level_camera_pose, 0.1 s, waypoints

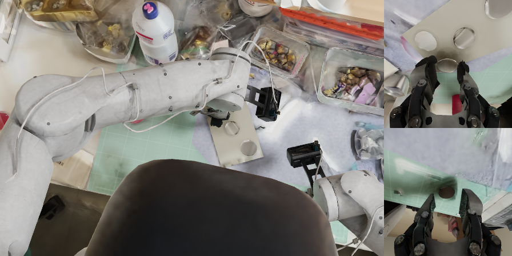R 272 1083 50, 0 100 1, 97 0 23, 44. L 62 1066 255, 1 100 0, -20 0 -98, 32. Camera 1100, 0 98 20, 100 0 0
R568771262500600501597500523044 L515766314501600500480500402032

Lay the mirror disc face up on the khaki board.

R567773262500600501597500523012 L515771314501600500480500402021
